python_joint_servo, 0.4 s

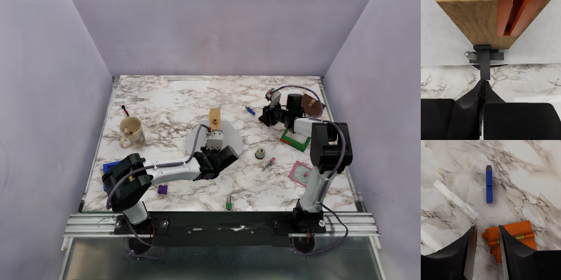R joints 0 113 64 12 -35 -25, 485 -213 46, 64 58 -50, 67 -74 1, 29. L joints -62 95 56 -21 -41 -47, 254 34 68, 76 -2 -65, -5 -100 -2, 0. Camera -162 46 951, 50 -1 -87, -1 -100 1
right.servo_j([0.006, 1.975, 1.111, 0.214, -0.611, -0.430])
right.gripper.move(0.029)
left.servo_j([-1.076, 1.649, 0.977, -0.369, -0.712, -0.821])
left.gripper.move(0.000)

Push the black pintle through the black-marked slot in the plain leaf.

left.servo_j([-1.148, 1.526, 0.983, -0.558, -0.720, -0.856])
left.gripper.move(0.032)
